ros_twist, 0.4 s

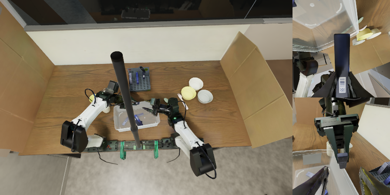R 211 -47 226, 33 94 -10, 92 -30 23, 44. L 235 15 200, 4 -81 -58, 93 -18 31, 17. Camera -166 -43 1007, 48 -2 -88, -4 -100 0

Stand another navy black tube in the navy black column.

right_twist: {linear: {x: 0.007, y: 0.033, z: 0.005}, angular: {x: -0.08, y: -0.25, z: 0.25}}
right_gripper: {position: 0.044}
left_twist: {linear: {x: 0.001, y: 0.000, z: -0.001}, angular: {x: 0.00, y: 0.00, z: 0.01}}
left_gripper: {position: 0.013}
